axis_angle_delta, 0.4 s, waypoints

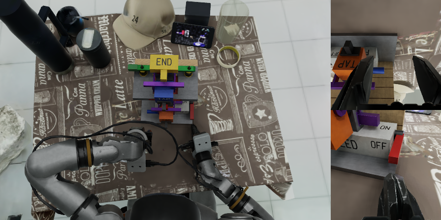R 281 -75 28, 91 23 -34, 24 -97 0, 0. L 245 91 116, 39 -2 -92, 2 100 -2, 44. Camera 103 1 873, 27 2 -96, 1 -100 -2

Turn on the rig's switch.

right position: 0.5 0.1 -0.2; rotation: -0.07 0.04 -1.00 0.2
left position: -0.1 0.1 -0.2; rotation: -0.26 0.49 -0.83 0.2; gripper: 4.5
